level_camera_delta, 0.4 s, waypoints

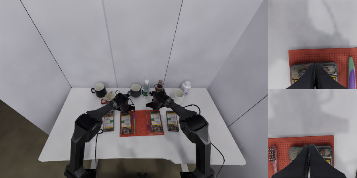R 140 807 513, -1 98 22, 100 1 -1, 0. L -77 820 494, 1 98 19, 100 -1 0, 0. Camera 853, -1 75 66, 100 2 0

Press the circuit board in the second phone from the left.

R500500500501500500500 L495517490495500503500
